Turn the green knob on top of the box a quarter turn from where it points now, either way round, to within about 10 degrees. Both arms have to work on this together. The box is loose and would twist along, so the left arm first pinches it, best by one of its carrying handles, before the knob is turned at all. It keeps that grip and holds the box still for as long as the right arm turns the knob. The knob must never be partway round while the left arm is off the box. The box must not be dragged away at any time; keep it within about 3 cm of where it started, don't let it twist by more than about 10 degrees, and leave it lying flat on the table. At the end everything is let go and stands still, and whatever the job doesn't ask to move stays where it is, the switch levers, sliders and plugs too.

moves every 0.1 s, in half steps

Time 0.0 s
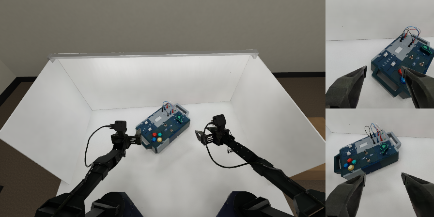C551 R542680356459556572591521535069 L451684362516549586599491486069

R487502527492496501500 L505504502488496492494
R472506553481492501500 L510508502477492481494
R477498549486494502500 L509500507483494485500
R479496554486494502500 L509498511480492484493
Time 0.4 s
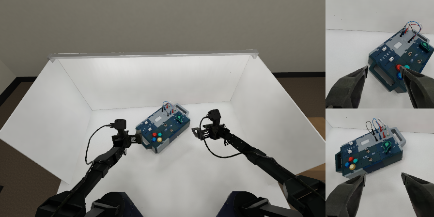C551 R538683361456562565590524537069 L453687361518558580598482491063

R473498565483492501500 L509502511475490482494
R479496554487494501500 L509496511482492488500
R478498557485494500495 L509500511481492491494
R473500565481492497495 L509504511476490488494
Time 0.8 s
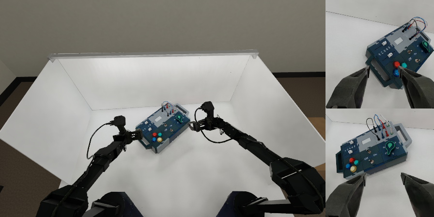C551 R533685370454570554588528539066 L454689362518568571596472502055

R482496551488494496500 L508500510482494492500
R480498552487494495500 L508504510480490493493
R476502562482494494500 L509506511475486491494
R471508571478494490500 L511514511468486492491
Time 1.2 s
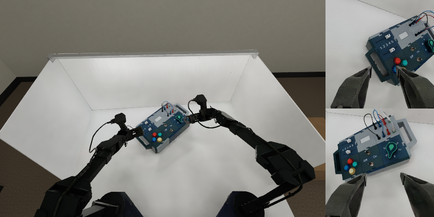C551 R530687378454577545587529539065 L454692362517577562594468513048

R473510570479494487500 L511516511466486492494
R472510564482496484495 L511518511465482495492
R471508560484496483495 L511518511466482497494
R470508554485498480500 L512520508467482499492
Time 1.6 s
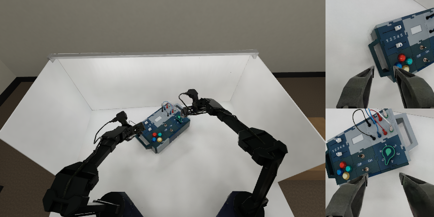C551 R526693389462587531589526537060 L455698362514589544590470532038

R473508550486500478500 L514520507467482499494
R476506542488502477500 L512520508468482502493
R478504535491504478500 L510520509469484504495
R485492526496504486500 L510510509480490504500
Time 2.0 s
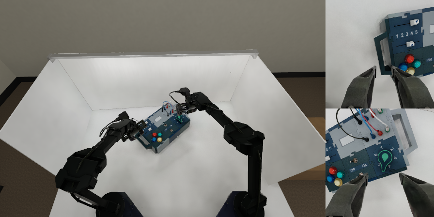C551 R522700396477595520593516533060 L456705362509597522584481551029

R489490520498504486500 L510508509483490505500
R490488522500506485500 L510506509483488505500
R489488520501506487500 L510508509483490505500
R488480514503504492500 L508500508491494504500
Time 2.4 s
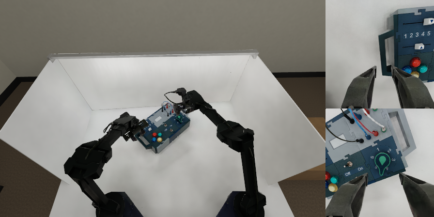C551 R522703398486598517595509530060 L456709362505599510580490558029

R491478510502504495500 L508498508494496502500
R491478510504506494500 L508498508493494503500
R491480510503506492500 L508500508492494506500
R490482508503506492500 L508500510492492506500
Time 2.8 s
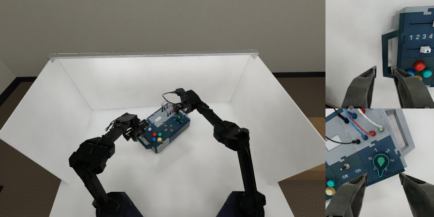C551 R522705399492599515596504527060 L456711362503600503578496563029

R490480508503506492500 L508498510492494506500
R491474510505504496500 L508494508
R492472508506502500500 L508488510
R492468508508500503500 L508484510
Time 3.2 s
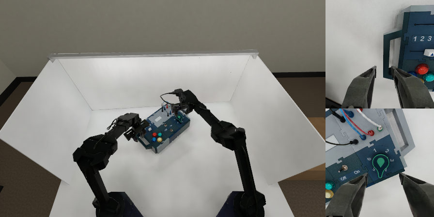C551 R521706399496599513597500526060 L456713362500600497576502565029

R492468508508500503500 L508484510
R493468505506500504500 L508484510
R492468508508502503500 L508484510
R494468507508502503500 L508484510
R493468505508500503500 L508484510
R493468505508500503500 L508484510
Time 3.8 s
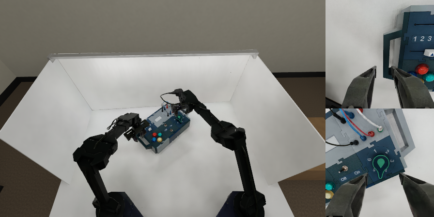C551 R521706400496599514597500526060 L456713362500600497576502565029

R493468505505500502500 L508484510
R495468504 L508484510
R493468505505502502500 L508484510
R494468507508502503500 L505486507
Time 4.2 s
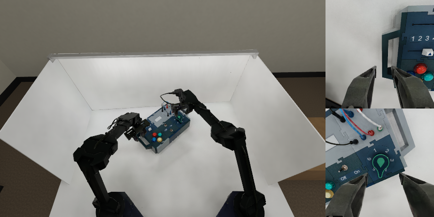C551 R521706399496599513597500526060 L457713362500600498576502565029

R492468508508500503500 L504488505
R492468508508500503500 L502490504
R493468505508500503500 L502490504
R493468505508502503500 L501490502
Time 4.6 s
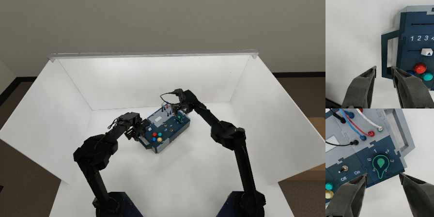C551 R521706400496599514597500526060 L457713363500600498576502565029

R493468505508502503500 L502490504
R494468502505500502500 L502490504
R495468504505502502500 L502490504
R493468505505500502500 L502490504
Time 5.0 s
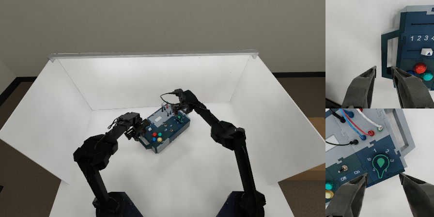C551 R521707399496599513597500526060 L457713363500600498576502565029

R493468505508500503500 L502490504
R492468508508502503500 L502490504
R493468505508502503500 L501492502
R496468506508502503500 L502490504
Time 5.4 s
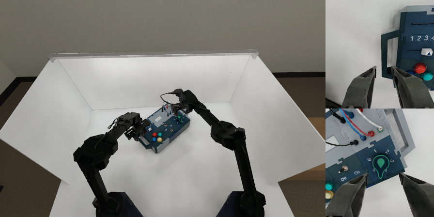C551 R521707400496599514597500526060 L457713362500600498576502565029

R493468505505500502500 L502490504
R493468505505500502500 L501492502
R493468505506502504500 L501492502
R494466507508502503500 L501492502
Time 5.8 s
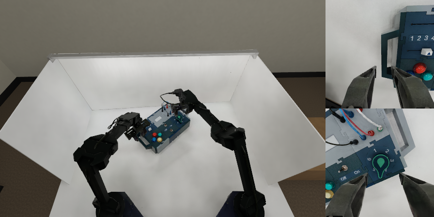C551 R521706400496599513597500526060 L457713363500600498576502565029

R494468507508500503500 L501492502
R491476510508500503500 L499514503
R490484513508500503500 L497534503502498499500
R491486515505502502500 L497544499
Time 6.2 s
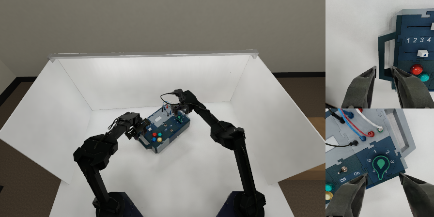C551 R521708400496599513597500526060 L457714364501600501576499565029

R487484516505502502500 L494550492
R489480515508502503500 L494548492
R488480514508500503500 L494544490
R488478514508500503500 L493540488
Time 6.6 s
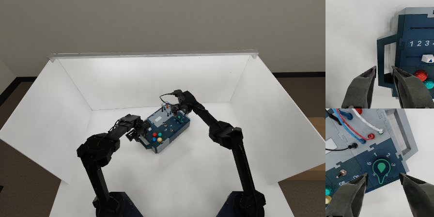C551 R520710401496599513597500526060 L457719365501600502576498565029

R490476513508500503500 L493532488
R489476511508500503500 L493530488
R489478511508502503500 L493532488
R490480513508502503500 L493534488
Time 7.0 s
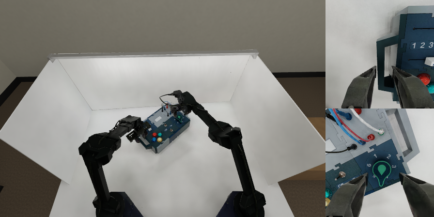C551 R520712402496599513597500526060 L457722365501600502576498565029

R490478513508502503500 L493532488
R489474511508500503500 L493526488496498500472
R491470510508502503500 L493520488496498500472
R491466510508502503500 L499516492496498500485
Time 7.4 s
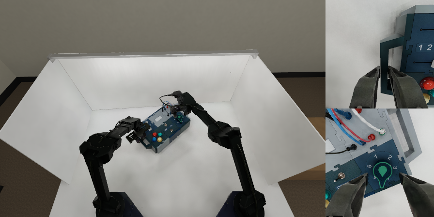C551 R520713402497599513597500526060 L456724364500600501576499565015

R489466509508500503500 L501514493497498499487
R491466510508502503500 L499516492496498500487
R491468510508502503500 L501514493497498499487
R492468508508502503500 L501516491
R490466508508500503500 L501514493
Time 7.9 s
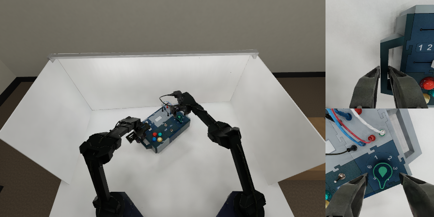C551 R520713402496599513597500526060 L456724364500600501576499565015

R492466508508502503500 L501514491
R492466506508500503500 L501514493
R492466508508500503500 L501514493
R490466506508500503500 L501514493
R492466506505500502500 L500514494
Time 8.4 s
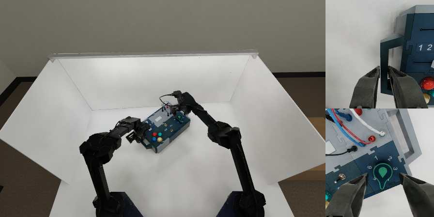C551 R520713403496599514597500526060 L456724364500600501576499565015

R493466505505502502500 L501514493
R492466506508500503500 L501516491
R490468508508500503500 L500514494
R492468506508500503500 L501514491
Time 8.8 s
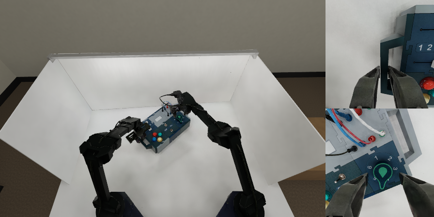C551 R520713403496599514597500526060 L456724364500600501576499565015

R492468506506500504500 L501514493
R494466507506502504500 L501514493
R494480507507502501500 L501514493
R495490509507502501500 L500514494
R492496508505500502500 L501514493
R492496506 L501514493
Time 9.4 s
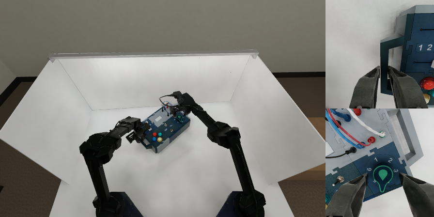C551 R520716403496599514597500526060 L456724364500600501576499565015

R493488503505500502500 L501514491
R493486505506500504500 L501514493
R495488504505502502500 L501514493
R493488505505502502500 L501514493
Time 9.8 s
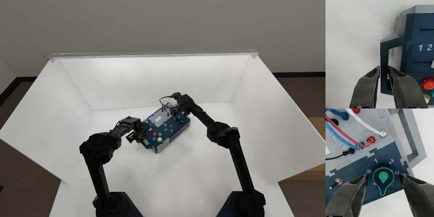C551 R519718403496599514597500526060 L456724364500600501576499565015

R496490506505500502500 L500514494
R496484506505502502500 L501514493
R493480505507500501460 L501514493
R493476505507502501460 L501514493
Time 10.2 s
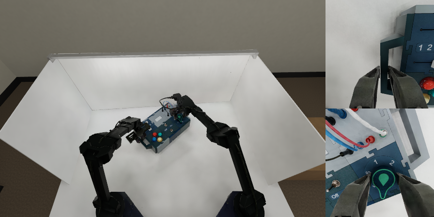C551 R520720403496599514597500526046 L456724364500600501576499565015

R494474507506502504460 L501514491
R496472506505502502460 L501514491
R496472506505500502460 L501514491
R497472508505502502460 L499514492
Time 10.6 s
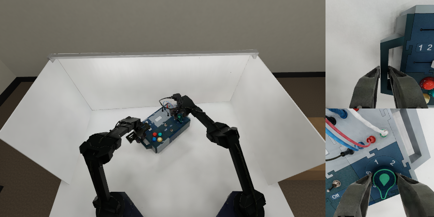C551 R519720403496599514597500526041 L456724364500600501576499565015

R494472507505484502490 L501514491
R496474506505468502490 L501514491
R496474506505460502490 L501514491
R496472506506458504490 L501514491
